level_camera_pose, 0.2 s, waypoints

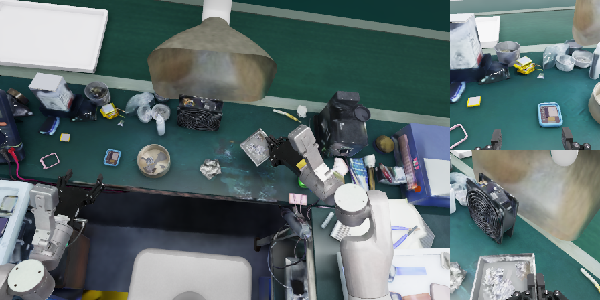R 195 706 309, -50 45 74, 77 -18 62, 2. L -270 778 216, 12 34 93, 99 0 -13, 70. Camera 847, 10 93 36, 99 -11 0
R549676327450545574577482562002 L432695304512534593599500487070

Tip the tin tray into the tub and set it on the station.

R542677327446545571572481567000 L432695304513534593599501486070
